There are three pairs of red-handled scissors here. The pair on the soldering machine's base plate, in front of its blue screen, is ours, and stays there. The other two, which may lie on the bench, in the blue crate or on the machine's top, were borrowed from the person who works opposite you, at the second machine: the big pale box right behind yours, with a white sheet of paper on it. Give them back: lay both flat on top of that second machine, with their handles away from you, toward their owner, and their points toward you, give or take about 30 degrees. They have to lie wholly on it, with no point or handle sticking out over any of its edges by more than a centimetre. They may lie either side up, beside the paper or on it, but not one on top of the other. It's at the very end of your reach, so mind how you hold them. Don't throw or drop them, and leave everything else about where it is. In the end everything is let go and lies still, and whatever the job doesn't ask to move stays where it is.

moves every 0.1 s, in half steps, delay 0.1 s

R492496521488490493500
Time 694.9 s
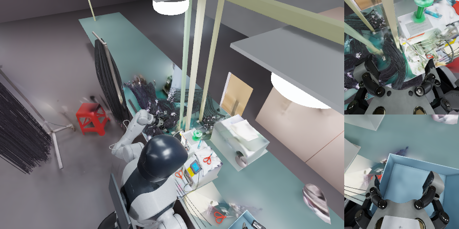C548 R627824299553557563577499436121e519809249 L494792479580559509511501401121e400797425

R482492543478480486500
R478486557475474484492
R478484557475474484492
R479484555474474481491e518472471
R478486554474474481495e524466466
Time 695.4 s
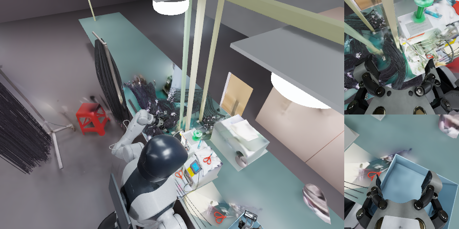C548 R622822312548564560587474458112e523806247 L494792479580559509511501401121e400797425

R475490551472472485493
R476490553474472486495
R479486555475472484493
R479486555476472485495e542458482
R479484555477472483493e549448479
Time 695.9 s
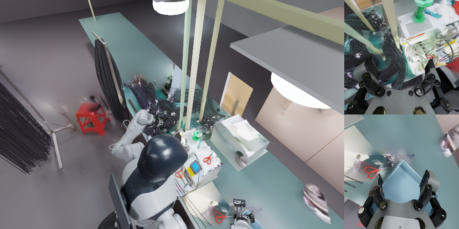C548 R616820325543570557590459484103e530800244 L494792479580559509511501401121e400797425

R481484549475470484495
R479484553476468485493
R482482555477470483495
R481484557479470484493e551462513
R480482558480468487495e554458515
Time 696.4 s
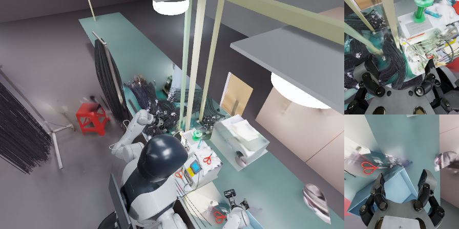C548 R611818338537576552583448517094e541793246 L494792479580559509511501401121e400797425

R482482550478468486493
R483482553481470486495
R483484558482468487493e544480539
R482484559481468488495e554446527
R485482554481468488492
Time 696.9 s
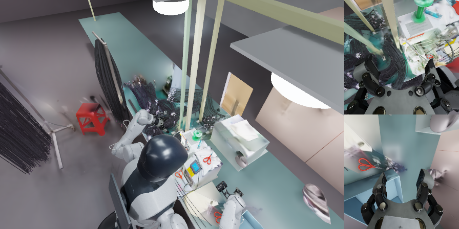C548 R604815353530583547566446552082e554782253 L494792479580559509511501401121e400797425

R485480550482468487495
R487480551482466487493
R487480551481466488495e551390535
R491478549481468486493
R489478552482466487495
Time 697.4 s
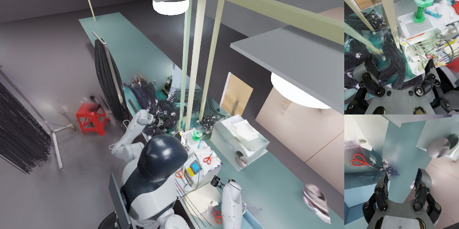C548 R599813364525587543545450574074e564763261 L494792479580559509511501401121e400797425

R484480556484464488493e526394559
R488478554484464488495
R486480553484464488493
R485482554486464489495
R482484555485464490493e497426576
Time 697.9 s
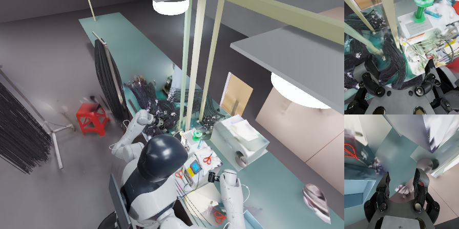C548 R594810378518590539514459590064e569742276 L494792479580559509511501401121e400797425

R482484555485464490495e493434578
R484482556485464490493
R481484557488464493495
R481486557488464493493
R479488555488462493495e468442584
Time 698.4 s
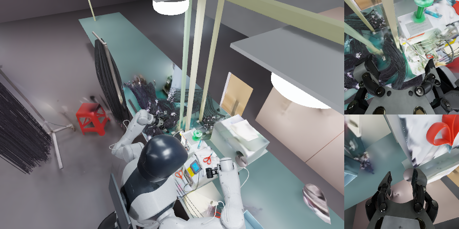C548 R588807392510594532479470593053e565728297 L494792479580559509511501401121e400797425

R479486555490462494493e459444588
R486484553486462491495
R485486554488462493493
R481488557490462494495
R479488555492464495492
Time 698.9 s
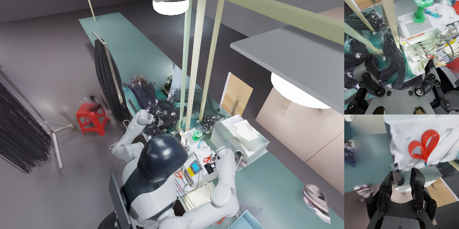C548 R583803406504596526447480582043e557722316 L494792479580559509511501401121e400797425

R479490555493464496495
R480492551492466497493
R484494544494470498495
R487496536497476498500
R492500521497488498500
